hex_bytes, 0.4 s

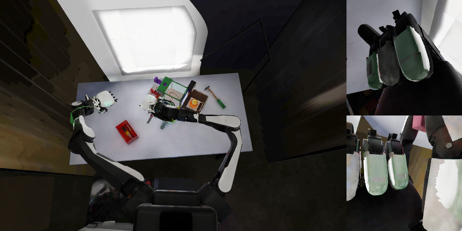R -113 993 386, -28 88 -39, 76 -5 -65, 12, tips 45 96 71, 49 57 75, 24 79 11, 36 79 -5, 51 78 -21. L -416 1071 460, 9 99 -13, 66 4 75, 24, tips 20 -101 68, 22 -49 70, 16 -78 7, 32 -76 -5, 50 -74 -17. Camera 1191, 0 94 35, 100 -1 0

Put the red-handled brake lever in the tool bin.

7F78038007FA7F67F8FFF8008008008008008008008008008008008008008008008D880F7DB80D8307D6ADA800800800800800800800800800800800800800800800
